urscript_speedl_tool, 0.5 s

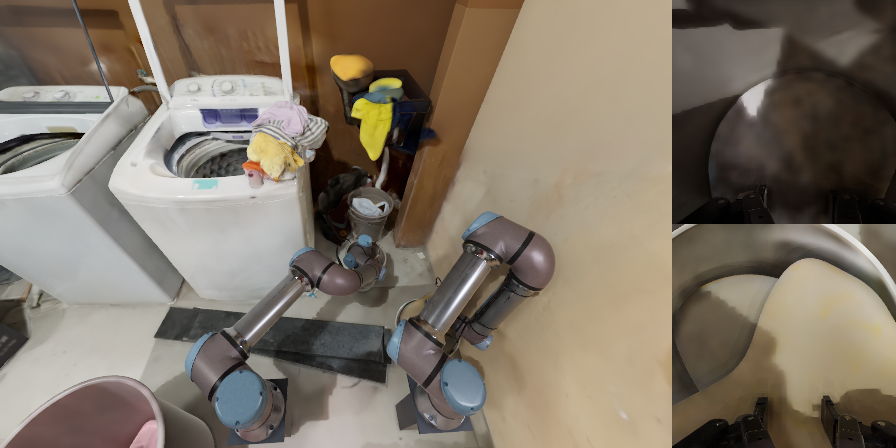R 494 1226 502, 0 100 0, 5 0 100, 49. L 162 1342 819, 0 100 -9, 98 -2 -20, 49. Camera 1420, 1 73 68, 100 -1 0

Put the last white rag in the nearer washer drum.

speedl(in_tool([0.000, 0.000, -0.003, 0.00, 0.00, 0.00]), a=5) # right
rq_move(108) # right
speedl(in_tool([-0.001, -0.001, 0.001, 0.00, 0.00, 0.00]), a=5) # left
rq_move(110) # left
